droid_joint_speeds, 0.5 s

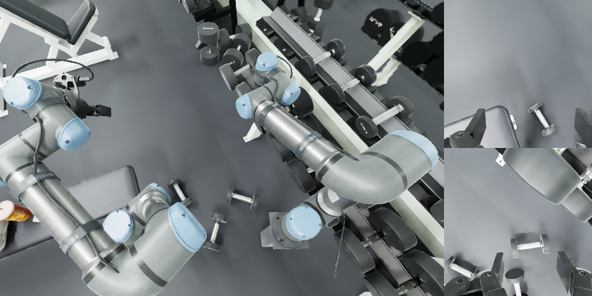R joints -59 -92 -102 -76 86 56, 503 -224 749, 4 -5 -100, -44 -90 3, 56. L joints -44 -54 -111 -85 71 40, 372 418 921, 46 -1 -89, 3 -100 2, 87. Camera -123 -35 1574, 47 -1 -88, -2 -100 0

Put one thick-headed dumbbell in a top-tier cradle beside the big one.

[0.31, -0.31, -0.25, 0.54, 0.12, -0.10, 0.36, 0.00, 0.00, 0.00, 0.00, 0.00, 0.00, 0.00]
